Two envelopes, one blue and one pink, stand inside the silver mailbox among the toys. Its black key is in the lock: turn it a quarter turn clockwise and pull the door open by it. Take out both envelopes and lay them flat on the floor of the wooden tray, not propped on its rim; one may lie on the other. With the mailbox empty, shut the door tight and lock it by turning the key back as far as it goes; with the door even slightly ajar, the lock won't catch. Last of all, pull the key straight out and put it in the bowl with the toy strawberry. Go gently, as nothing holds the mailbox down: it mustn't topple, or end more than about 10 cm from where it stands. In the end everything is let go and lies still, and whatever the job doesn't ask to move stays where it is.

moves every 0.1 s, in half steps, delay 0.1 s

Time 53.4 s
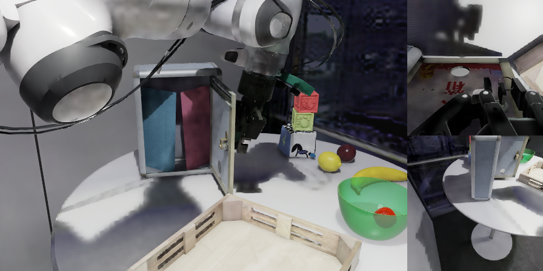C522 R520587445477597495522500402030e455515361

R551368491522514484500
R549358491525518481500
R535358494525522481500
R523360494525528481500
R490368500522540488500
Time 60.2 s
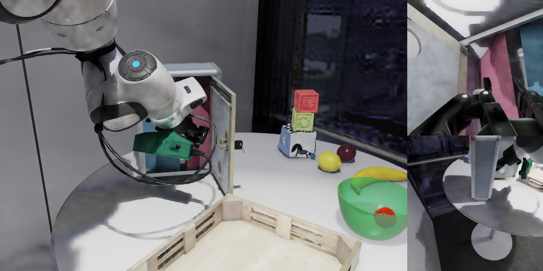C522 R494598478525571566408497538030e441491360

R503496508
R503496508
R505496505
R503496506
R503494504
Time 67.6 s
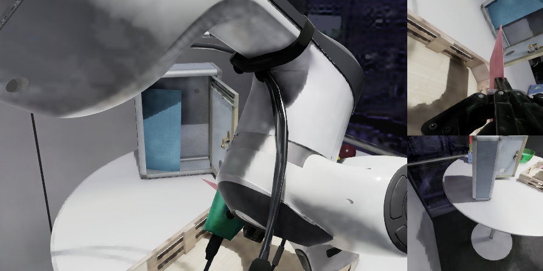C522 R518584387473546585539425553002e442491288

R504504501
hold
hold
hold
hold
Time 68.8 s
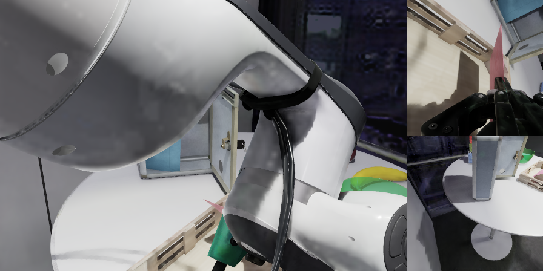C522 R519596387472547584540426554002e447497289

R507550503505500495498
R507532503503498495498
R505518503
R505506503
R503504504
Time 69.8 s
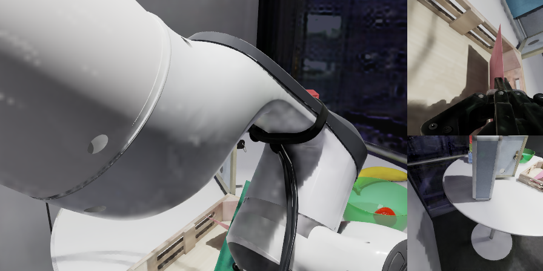C522 R520603387472546584539425554002e450502289

R500500502502502500540
R500500502502502500538
R500498502502502500529
R500498502500502500520
R500496500500502500511
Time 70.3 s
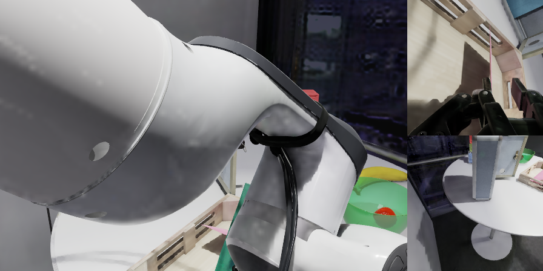C522 R520604387472546584538425553035e450503288

hold
R500496500
R498496500
R498496500
R498496500
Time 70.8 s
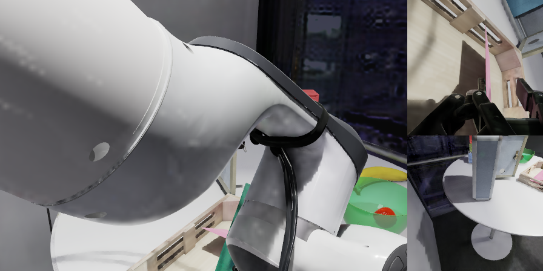C522 R520604387473546585539425553042e450503288

R498498500
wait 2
R485502484
R474504468
R466488455
R463470450
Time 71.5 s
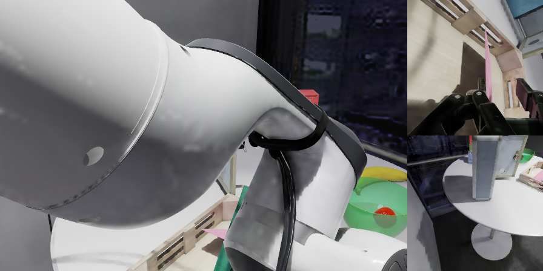C522 R519604386473545585539424553042e449502288

R467436465496498501500
R471406485494496501500
R471408542483494507500
R467424589470494511500
R449458625462498517500
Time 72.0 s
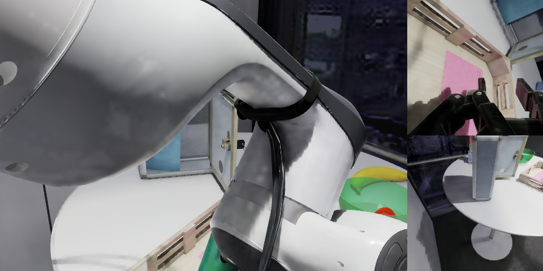C522 R516593384474546585540425553042e444494288

R435486641461502519500
R420508636463510521500
R412518621467516522500
R405516608473524521500
R402512600477530522500
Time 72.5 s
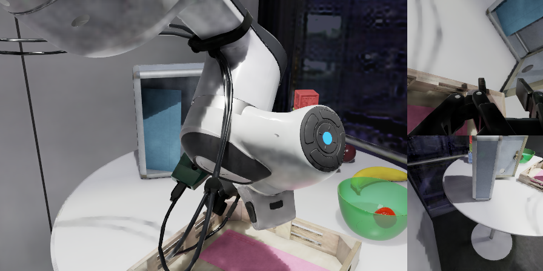C522 R504590412470557577550441563042e444484305

R406500604480536524500
R409488607480540524500
R432470620478542524500
R449456629478542524500
R479444638477538522500
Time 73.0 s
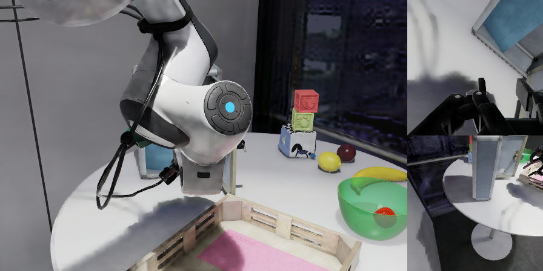C522 R487591434479560577571456554042e440478318

R501434644479536522500
R522432650481532520500
R537436652485528517500
R534458634488520514500
R524478616492512512500
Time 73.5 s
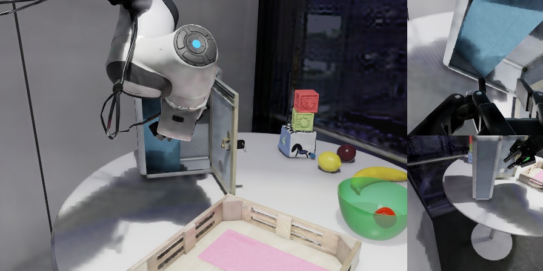C522 R485581460487568572585471543042e436475335

R519496574495508509500
R518506544497504507500
R516512524499502506500
R515512516499502506500
R511508514
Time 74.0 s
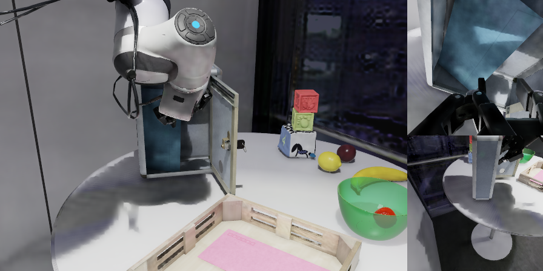C522 R487579470488569571588474540042e435477344

R507506517
R503504516
R500502512
R499502506
hold
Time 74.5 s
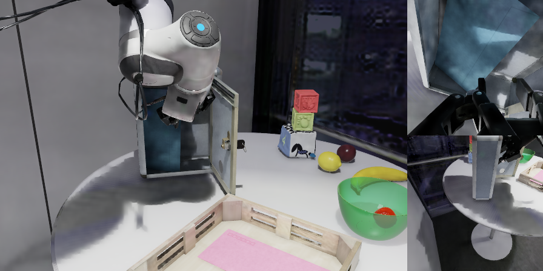C522 R488580472488569571589475539042e437479344

hold
R497498496
R497498496
R497498496
R499498496
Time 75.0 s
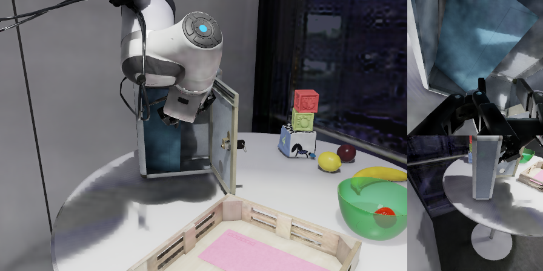C522 R488580472487569571589476540042e438479345

R499498496
R499498496
R499498496
R499498496
R499498496
R499498496
R499498496
R499498496
R499498496
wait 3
R497502496
R497502496
R490510512500498500500
R484518527
R481524542
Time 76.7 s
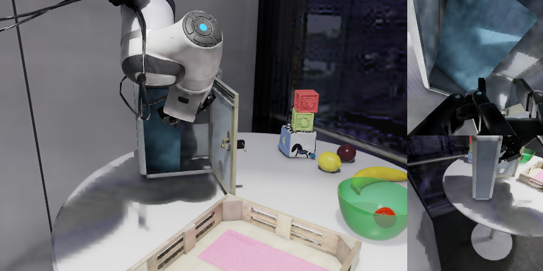C522 R488580472487569571589476540042e437479345

R479528552
R486528557
R496526558502502500500
R504524556502498502500
R507524554501496504500
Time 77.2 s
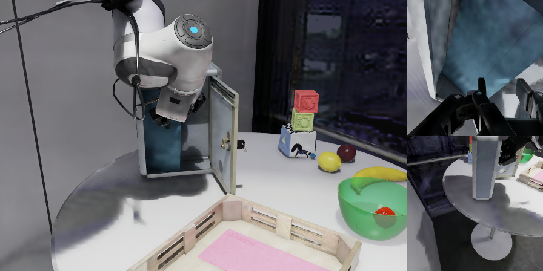C522 R482583477484571569587477543042e437480348

R505520542499490506500
R501516530499484508500
R495512519498478511500
R492510512498476513500
R489510508496476513500
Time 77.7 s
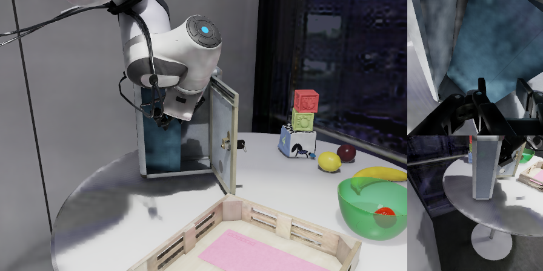C522 R480584479476572565583481552042e439483351

R485510509496476513500
R484510511498478511500
R484510511498480511500
R486510513499486508500
R490512514501490506500
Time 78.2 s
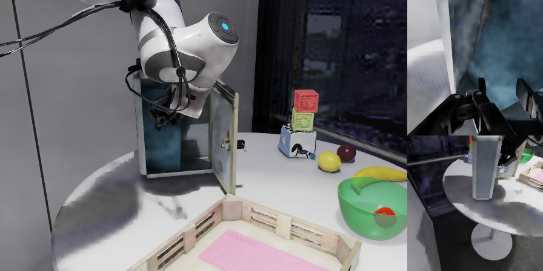C522 R476584476461572557575489565042e440484351

R495512517503494504500
R500512520
R504512522
R506512523
R506512523
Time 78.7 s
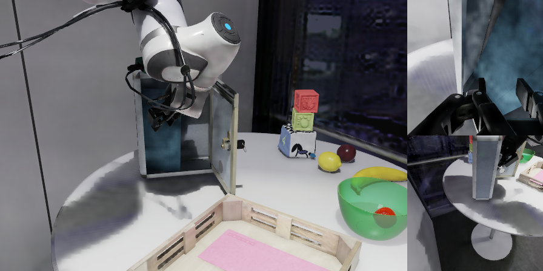C522 R474584475459572555574491567042e440485351

R506512523
R506512521
R507510515
R506506509
R505500503
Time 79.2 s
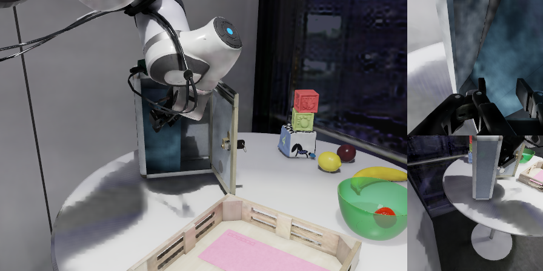C522 R475585477458571556573491567042e442487352

hold
R500496498
R497496496
R497498496
R497498496
R497498496
R497498496
R497498496
R497498496
R497498496
R497498496
R497500496
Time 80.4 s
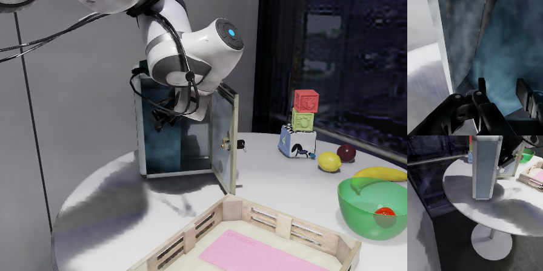C522 R475585478458571557573490567042e443488352

R497500494
R497502496
hold
hold
hold
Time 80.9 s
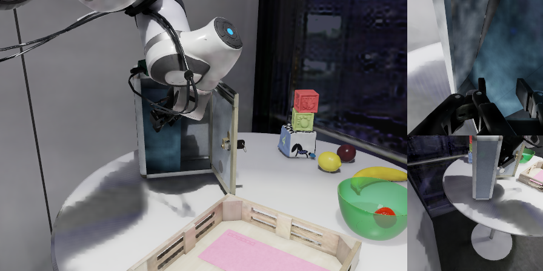C522 R475585478458571556573490568042e442487352

hold
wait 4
R500498500500502500460
R500498500500502500460
R500498500500500500460
R498498500500500502470
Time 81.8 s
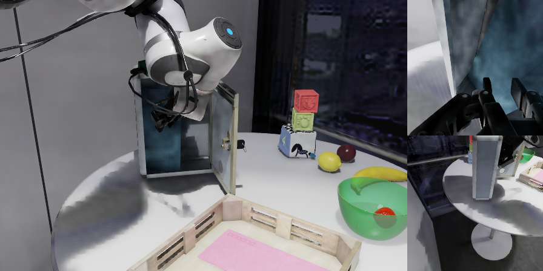C522 R475585477458572556573490567025e442487352

R498498500500500502479
R498500500500500502488
hold
hold
hold
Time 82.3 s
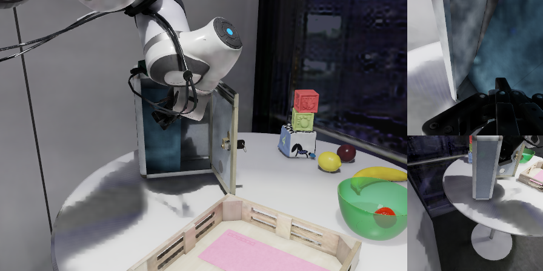C522 R475585477458571556573490567000e442487352

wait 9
R507494491504512497540
R515488481507524495540
R526482473510532490540
R529478467510532486540
R530480474508532486540
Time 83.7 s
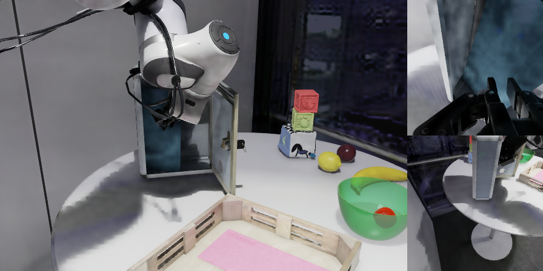C522 R478584476465569564581488558024e441485350

R530482485508530486532
R525488504506524487523
R522494519506520487514
R514500532504512489506
R508504543503508491500
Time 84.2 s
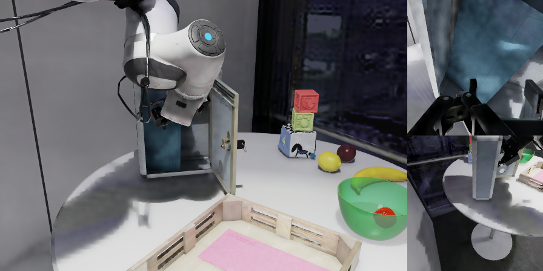C522 R483582475479567571589482543060e438481347

R503510550503504493500
R499514555503504495500
R504516556504504497500
R506516556
R510512545
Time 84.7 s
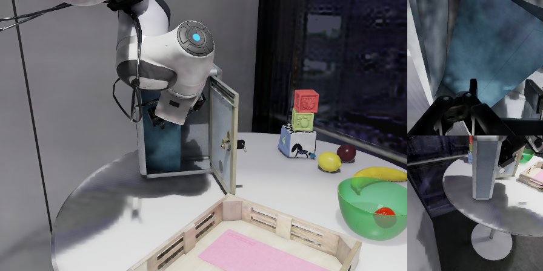C522 R480583480482567572589480542060e438482350

R514508536
R512504524500494500500
R509502517497486505500
R502502510497478505500
R499500504495476507500
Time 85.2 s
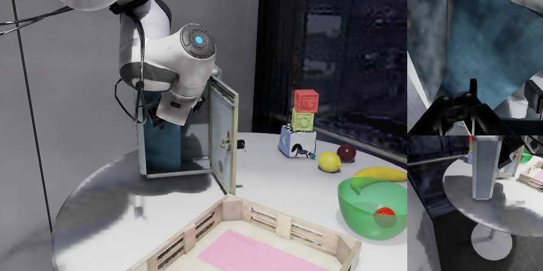C522 R480584482478567571587481545060e439484352

R494502501495476507500
R492504501495478507500
R490504500495478505500
R486506500495476507500
R480506500495476507500
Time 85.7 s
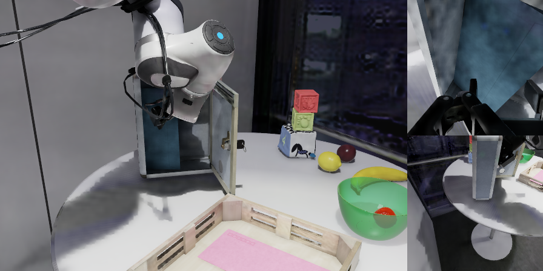C522 R478583479466568565581486557060e440484351

R480506500495478507500
R482508501497482505500
R482508501496486503500
R487510504498490500500
R491510506498492500500
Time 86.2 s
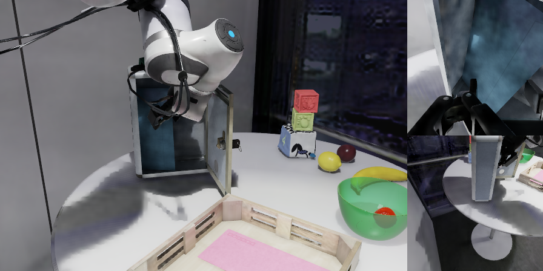C522 R475583477458568561576490564060e441485351

R493510507498494500500
R495508507
R495508509
R495508509
R495508509
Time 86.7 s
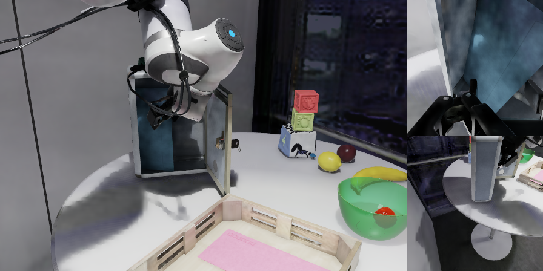C522 R475583477457568560575490565060e441485351

R497508509
R495508509
R497506507
R496504503
hold
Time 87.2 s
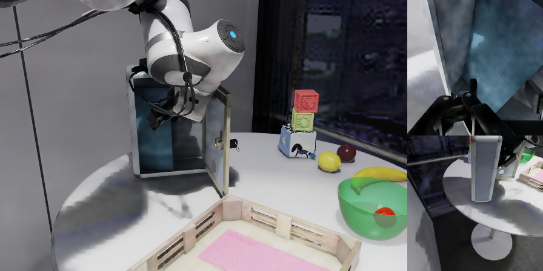C522 R474584478456568559574490567060e442487352

hold
R504496497
R504496497
R504496497500500498516
R504496497500500498516
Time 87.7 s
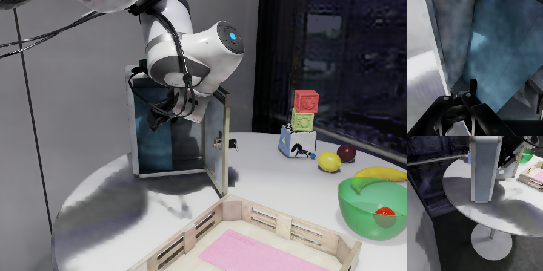C522 R474584478456568558574491567061e442487352

R504496497502500498514
R506496497502502498505
R506496497
R506496497
R506496497
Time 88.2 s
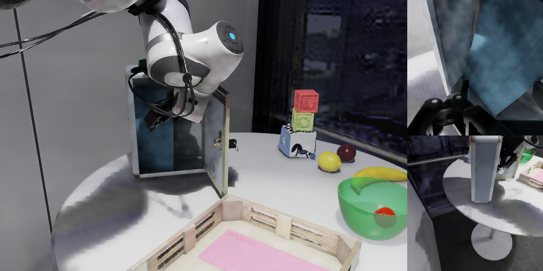C522 R474584478456568558574491567076e442487353

R506496497
R504496497
hold
hold
R496498501501504504500
R496496503503510506500
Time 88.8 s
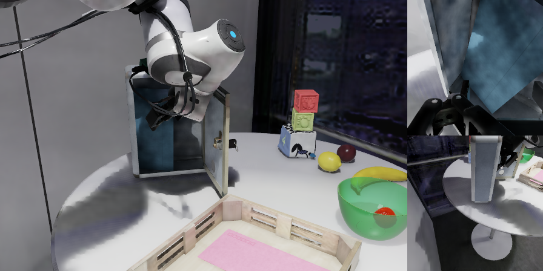C522 R475584478457568559574490566076e442487352

R497492505504518511500
R497490505504524513500
R497486505505526515500
R497486505503528518500
R497484505503530518500
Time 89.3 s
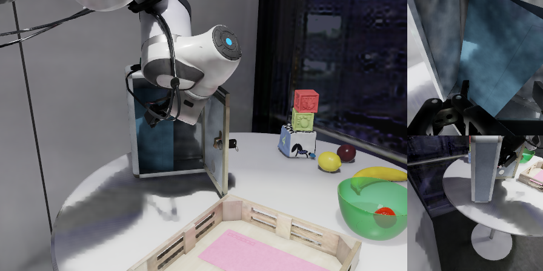C522 R475582480460563566582493556076e442486351

R497484507503530520500
R497484505501528518500
R497486505501524516500
R496488503500516512500
R494490501499508508500
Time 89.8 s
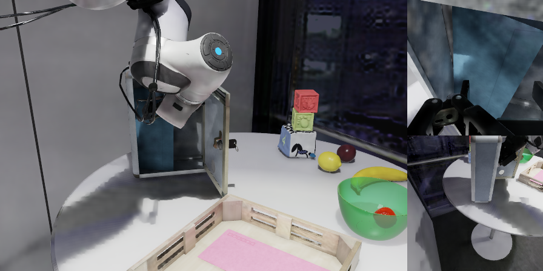C522 R476581481466558574591499542076e441484349

R496492501499504506500
R496492503
R497492505
R497492505
R498494502
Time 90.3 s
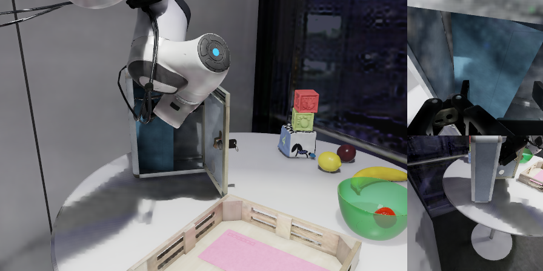C522 R475580481467558575592502540076e441483348

R500496502
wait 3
R497502509
R493504517
R490506526
R490508534
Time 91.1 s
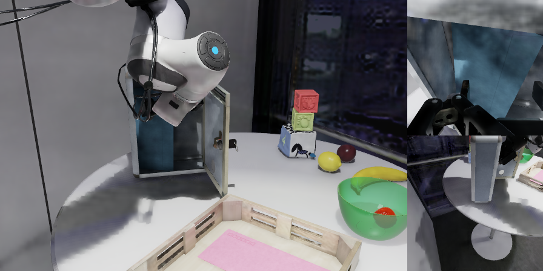C522 R475579481466557575592502539076e440483349

R491510540
R493512544
R498516545
R500520547
R505520538
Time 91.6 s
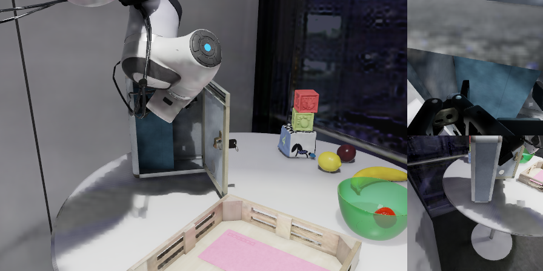C522 R471579485466558574592503540076e440484351

R509520531
R511518518503494495500
R510518510505486493500
R509516503506482489500
R506516497506478489500
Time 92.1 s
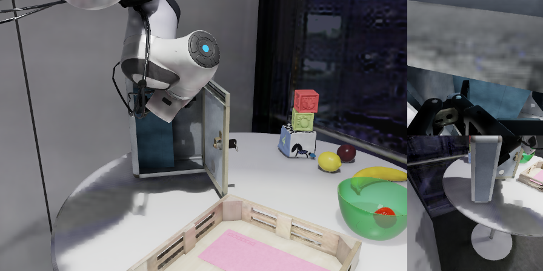C522 R470579487466557574591501541076e440485352

R503516491508476488500
R502514487508476490500
R499514484508474490500
R497514482507474491500
R495514483507474491500
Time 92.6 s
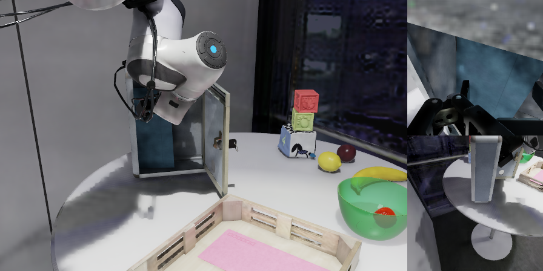C522 R471580484462557573587495550076e441485351

R493514483507474491500
R493512483507476491500
R491512483507476491500
R491512483505480493500
R491512485503484495500
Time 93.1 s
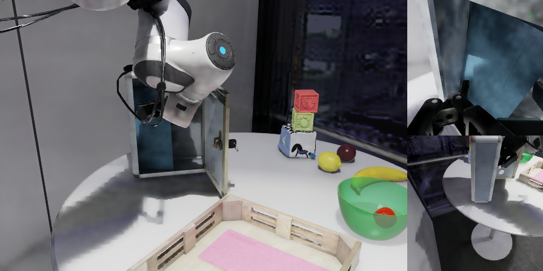C522 R471580481458557570581489558076e442485349

R490512490504486497500
R491512493502488498500
R491512495502490498500
R491512495502490498500
R491512495502490498500
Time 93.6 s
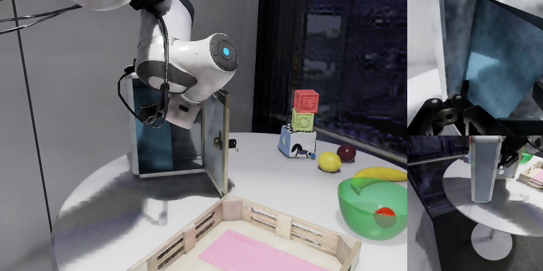C522 R471580479456557570579488560076e442485348

R491512497502492498500
R494512499
R496510501
R496508503
R498504502
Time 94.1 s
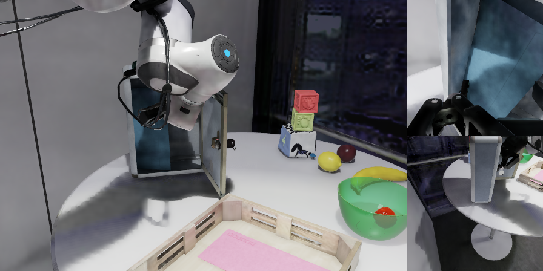C522 R470581479455557569577486562076e442485348

hold
R501498504
R503498504
R503498504
R505496507500506500506
R510496510500510500506
R519494515500520500505
